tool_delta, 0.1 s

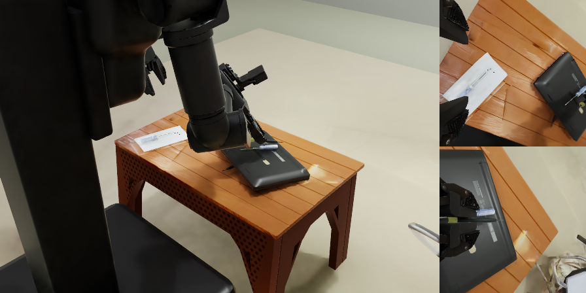R 126 709 1189, 57 82 6, 9 0 -100, 8. L -204 643 1379, 39 91 -11, -26 0 -97, 82. Camera 800, 0 53 85, 100 0 0

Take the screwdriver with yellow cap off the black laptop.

R500500500500500500492 L500500500500500500500
